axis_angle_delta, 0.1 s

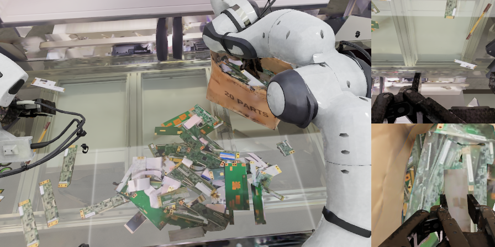R 677 -294 111, -25 -47 -85, -84 54 -6, 32. L 350 362 388, 47 1 -88, -2 100 0, 88. Camera -68 42 950, 54 -5 -84, -9 -100 0

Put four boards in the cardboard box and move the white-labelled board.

right position: 0.1 -0.1 -1.0; rotation: -0.76 -0.65 0.00 0.4; gripper: 0.0
